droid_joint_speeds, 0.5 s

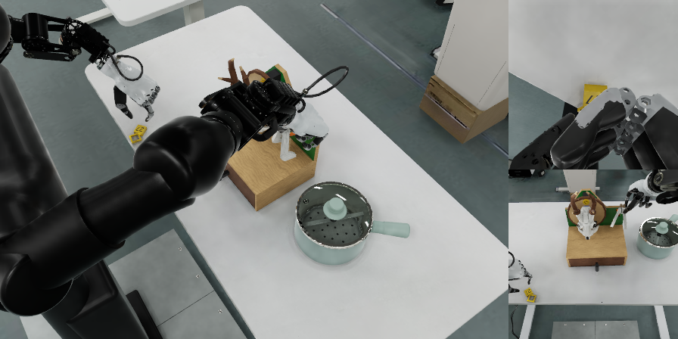R joints 114 -16 -37 66 -13 8 -26, 532 -94 222, 2 72 -70, 97 -18 -16, 14, tips -66 138 177, -68 169 195, -65 125 143, -84 131 130, -103 137 119. L joints -17 55 -54 -85 129 -9 -36, 321 281 44, -30 -29 -91, 69 -72 0, 36, tips 38 110 195, 41 179 210, 45 124 154, 66 127 145, 87 134 139. Camera 105 -620 998, 32 50 -81, 84 -55 0

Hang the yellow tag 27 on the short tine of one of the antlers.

[-0.11, 0.14, 0.00, -0.34, -0.01, 0.14, 0.05, 1.00, 0.000, 0.000, 0.000, 0.000, 0.000, 0.000, 0.000, 0.000, 0.000, 0.000, 0.000, 0.000, 0.000, 0.000, 0.000, 0.03, -0.12, 0.08, 0.10, 0.10, 0.11, 0.04, 0.54, 0.000, 0.000, 0.000, 0.000, 0.000, 0.000, 0.000, 0.000, 0.000, 0.000, 0.000, 0.000, 0.000, 0.000, 0.000]
